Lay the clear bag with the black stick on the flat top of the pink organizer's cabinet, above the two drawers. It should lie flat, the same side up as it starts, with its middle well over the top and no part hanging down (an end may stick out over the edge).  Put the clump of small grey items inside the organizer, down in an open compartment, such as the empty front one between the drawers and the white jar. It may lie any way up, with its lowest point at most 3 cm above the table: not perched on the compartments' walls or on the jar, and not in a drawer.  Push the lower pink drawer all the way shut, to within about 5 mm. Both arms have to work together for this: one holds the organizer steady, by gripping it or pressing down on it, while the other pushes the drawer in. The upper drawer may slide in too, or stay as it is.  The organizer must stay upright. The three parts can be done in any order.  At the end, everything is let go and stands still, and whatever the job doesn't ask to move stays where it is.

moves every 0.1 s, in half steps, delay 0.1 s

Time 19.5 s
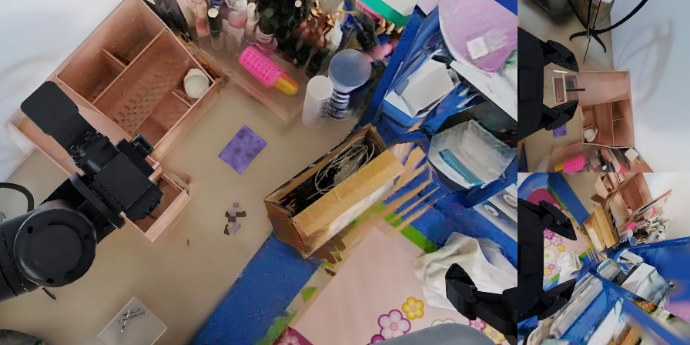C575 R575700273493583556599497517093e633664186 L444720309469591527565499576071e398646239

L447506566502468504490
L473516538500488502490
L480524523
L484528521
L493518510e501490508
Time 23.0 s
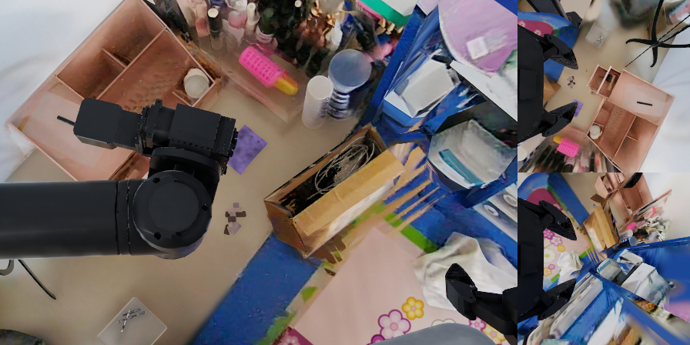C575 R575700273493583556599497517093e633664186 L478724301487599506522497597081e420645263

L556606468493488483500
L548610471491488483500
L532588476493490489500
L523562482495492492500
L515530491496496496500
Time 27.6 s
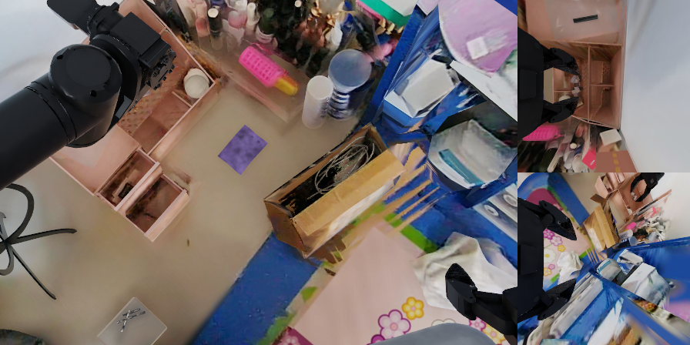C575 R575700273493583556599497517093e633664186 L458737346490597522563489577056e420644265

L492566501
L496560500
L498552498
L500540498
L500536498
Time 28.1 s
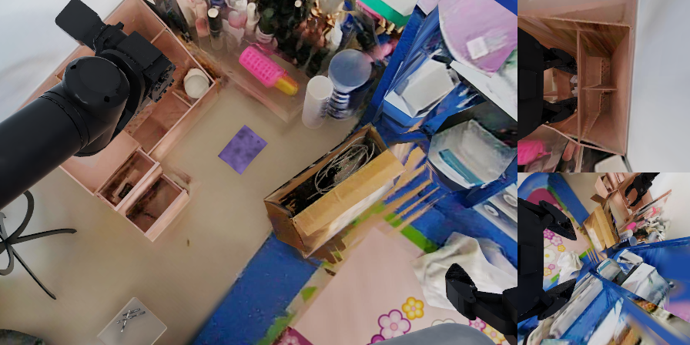C575 R575700273493583556599497517093e633664186 L456751347490597522563489577056e425649265

L500520498e510518497
L502508498e504512496
L504500498
hold
hold
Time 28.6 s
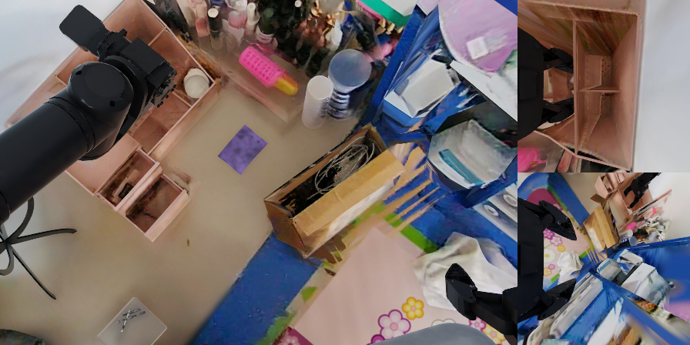C575 R575700273493583556599497517093e633664186 L456754347490597522563489577056e427652265

hold
hold
L500500498500502500514
L500500498500502500511
L500502500500500500509
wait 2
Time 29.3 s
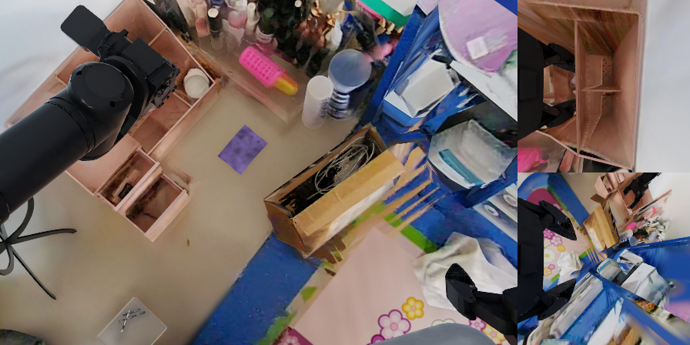C575 R575700273493583556599497517093e633664186 L456754347490597522563489577066e427651265

hold
hold
L502474498
L502448498
R473502508502492502460 L504412500
R449502518504486504460e523488548 L506392498
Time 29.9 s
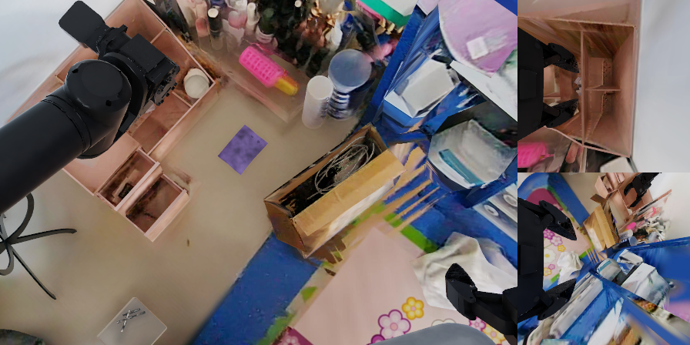C575 R574700274492583556598498518090e633664188 L457748346490597521564490577066e424650264

R412504530506476506460e526488588 L538408475510508503460
R387506536508466505460 L564434450520516507460e462502471
R371506541508462507460 L590472416521524512460e478524470
R367504545507462509462 L599494405521524512466
R362504546509462511476 L588512390523528514479
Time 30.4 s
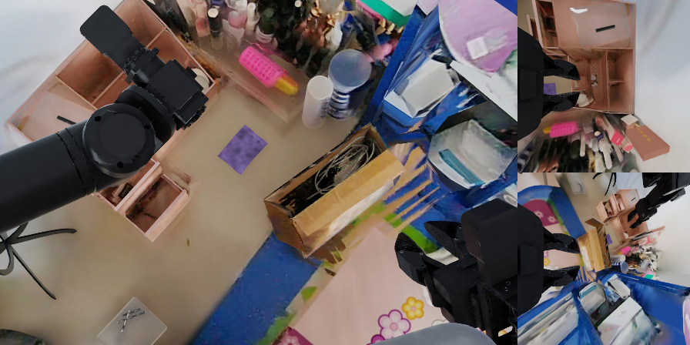C575 R549702282474579556591501541024e633667210 L469730336485592537572484568023e416648259

R362502548509462511490 L575520381525530514489
R364502547509464509500 L539538366523528514500
R366502549509464509500 L510548364523526516500
R365502545509464509500 L479560364519524517500
R368502547509464509500e442492582 L469562368517522515500e472552420
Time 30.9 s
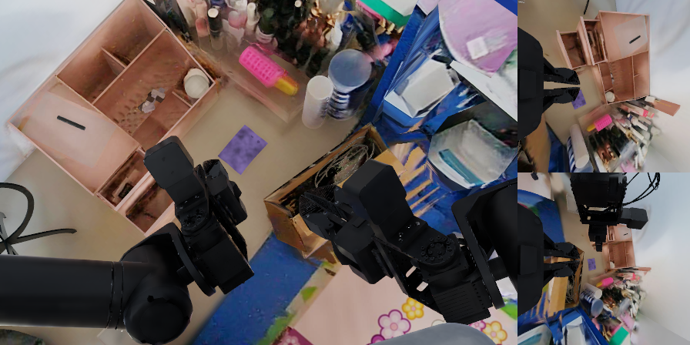C575 R514704294449571549572503570003e612679233 L481735309486575564588480543004e415658252

R367504543507464509500e454474585 L459560397515518513500e472544420
R375506545510464507500 L457560425511514513500
R371508541510462507500 L457548461511512511500
R373514543510462505500 L458546477509510509500
R387526538508472503500 L457540489510508507500e485510461
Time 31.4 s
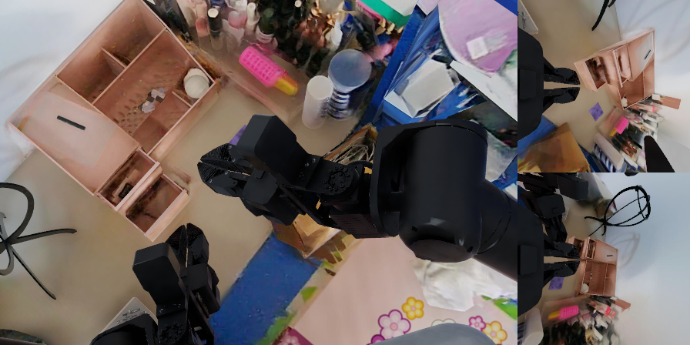C575 R479705306429562533544502590003e598674253 L473747290490564576595484526004e410666237

R403538535506484500500 L460538495510508507500e487510461
R416554528500492500500 L472522498506502504500
R422562527 L486508499
R442558520
R457548511
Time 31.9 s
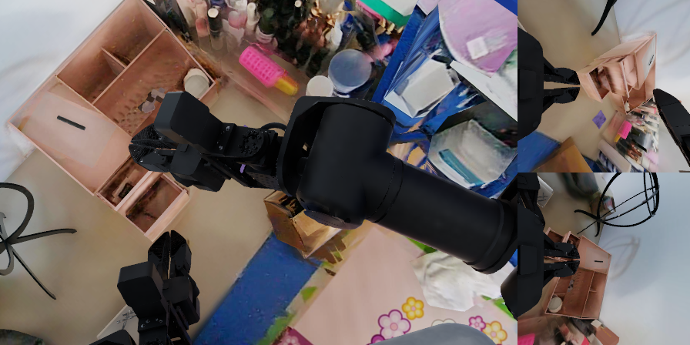C575 R456716314424560527534500594003e580670261 L467753289491559580597486521004e408668232

R479538509
R494532502e494494506
R500530500e502494506
R504532502
R506522502
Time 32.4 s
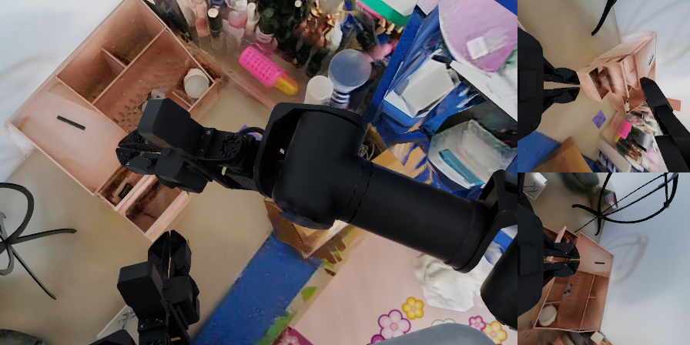C575 R450723315424559527534501594003e575670262 L467753289492559580597486521004e408668232

R508520499
R508520497
R508520497
R508520497
R508520497
R510520497
R510520497
R510520497 L491500509
R510520497 L481500517
R510520497 L468498526
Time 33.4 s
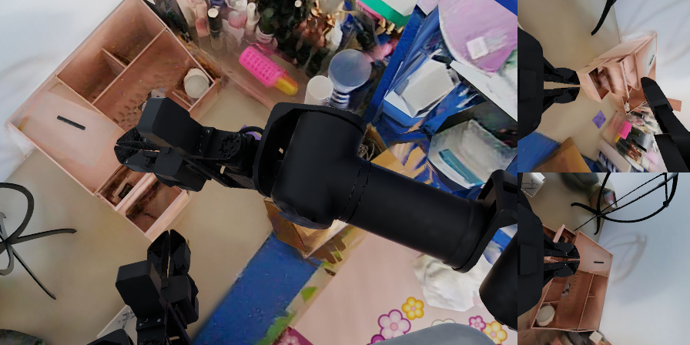C575 R450723316423558527534500594003e575670262 L466753290492560580597485521004e407667232

R510520497 L462498533
R510520497 L455498539
R510520497 L453496541
R510520497 L457496537
R510520497 L464496532
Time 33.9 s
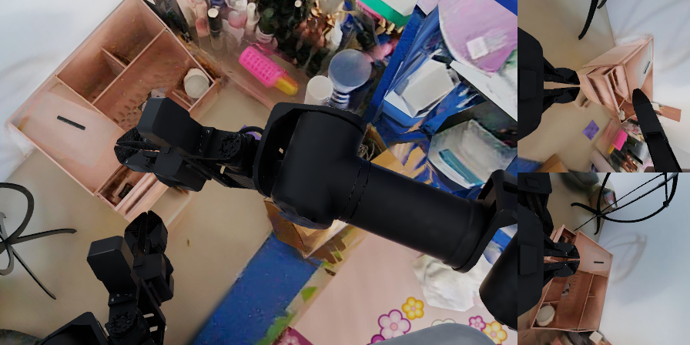C575 R450723316423558527534500594003e575670262 L456753298492560580597485521004e403662231

R510520497 L472498524
R510520497 L477498518e489490489
R510520497 L487498511e493496489
R510520497 L494500504
R510520497
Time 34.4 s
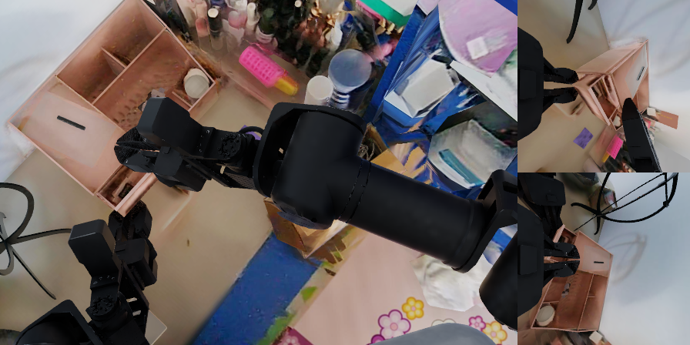C575 R450723316423558527534500594003e575670262 L451753303492559580597485521004e401659230

R510520497
R510520497
R510520497
R510520497
R510520497
R510520497
R510520497 L498500502
R510520497 L496500504
R510520497 L494500506
R510520497 L492498505
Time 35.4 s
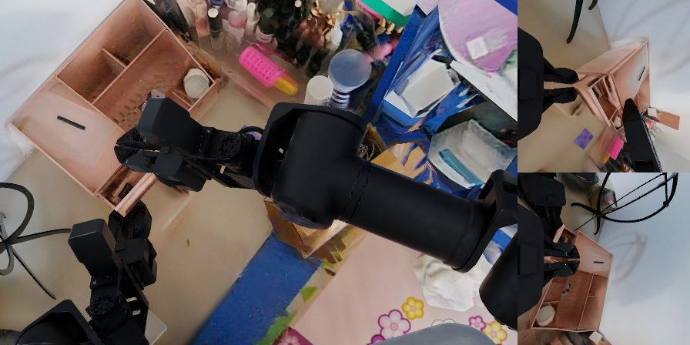C575 R450723316423558527534500594003e575670262 L450753303492560580597485521004e401659230

R510520497 L491498507
R510520497 L491498509
R510520497 L489496509
R510520497 L487496511
R510520497 L500500500500500500500
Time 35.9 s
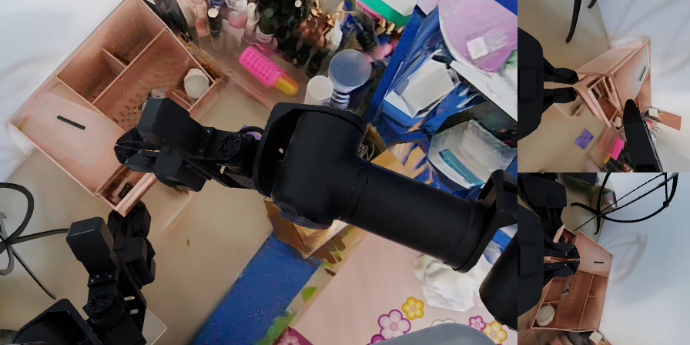C575 R450723316423558527534500594003e575670262 L450754303493560580597485520003e400659230

R510520497 L500500500
R508518497
R508518497
R510494497 L517492485
R510468497 L534486470
R531440490500500498540 L552472444498500498540
R547416487504500502540 L553458426498500498540
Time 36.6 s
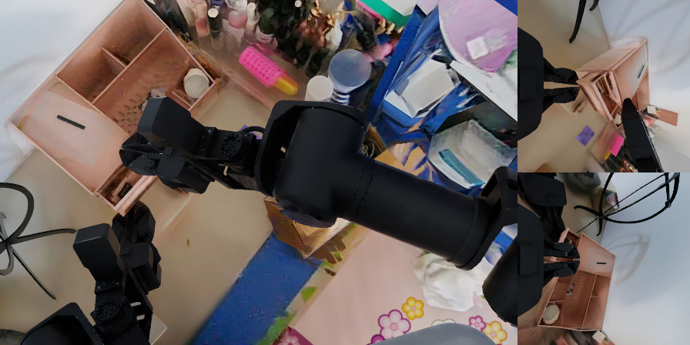C575 R453721314426562526534501594008e577669263 L454751299491559580597486521007e401659230

R547428489504500504540 L541460435498502498540
R539450491502500502540e550484506 L524470450498502498540
R520474495502500502540e528486506 L510484475500500500540e493500481
R504484502504500502538 L505498488498500500539e497502486
R498492500502500500524 L498500498500498500525
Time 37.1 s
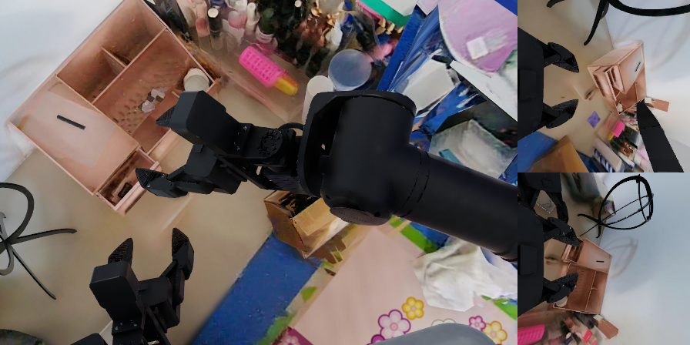C575 R463710312425560527534500594074e587666264 L461744288493560580597486520073e400660227

R496492500500500500512 L500498500500500498512
R496492500
R496490502
R496492504
R496492504
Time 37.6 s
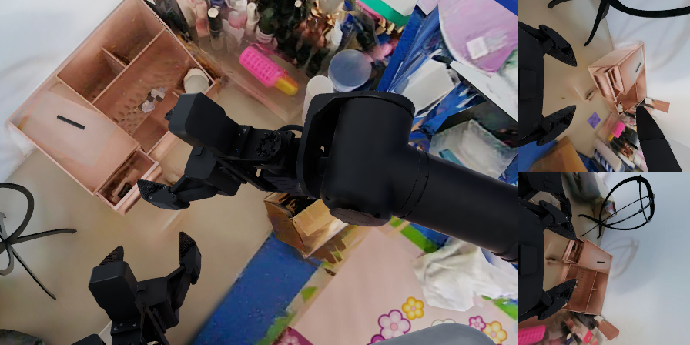C575 R463710311426561527534500594093e587666264 L461744287493560580597485520093e399660226

R496492502
R496490502
R496490502
R496490502
R496490502
R496494502
R498496500
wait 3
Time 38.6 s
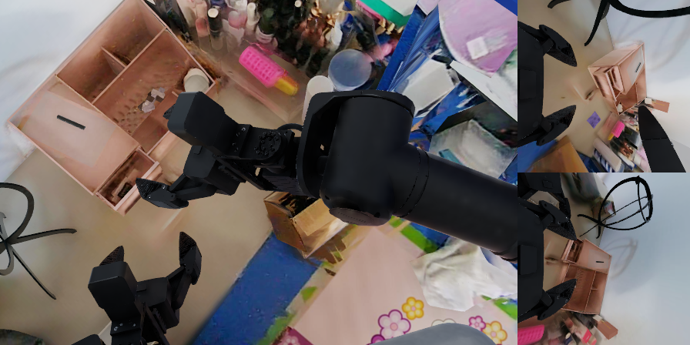C575 R462709311425561527534500594093e587666264 L461744287493560580597485520093e399659226

hold
hold
hold
hold
hold
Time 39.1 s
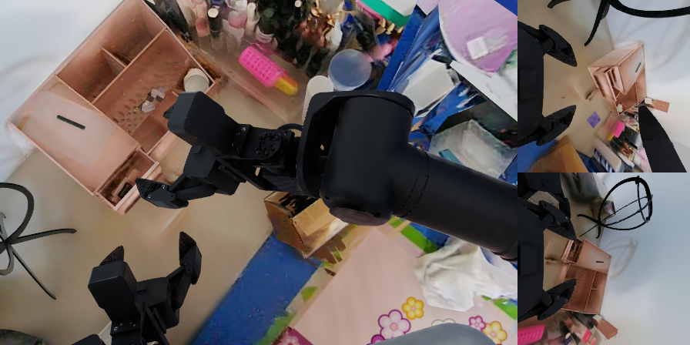C575 R462709311425561527534500594093e587666264 L461744287493560580597485520093e399659226

hold
hold
hold
hold
hold
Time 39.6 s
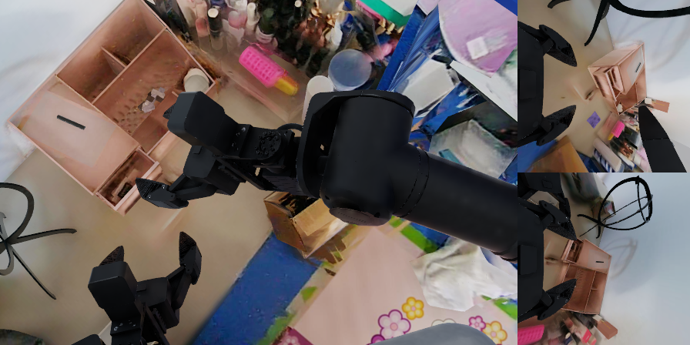C575 R462709311425561527534500594093e587666264 L461744287493560580597485520093e399659226

done
